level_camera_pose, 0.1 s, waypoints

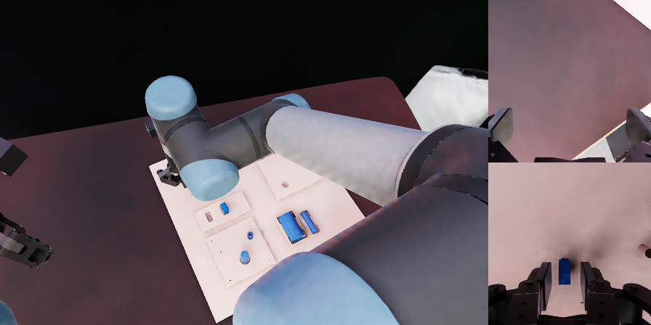R -113 718 347, 0 100 0, 87 0 49, 24. L -284 440 130, 2 100 4, 89 0 -46, 85. Camera 759, 0 88 48, 100 0 0
R472679337500600500587500549024 L429610282502600504589500454085

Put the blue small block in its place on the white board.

R472680336500600500588500548024
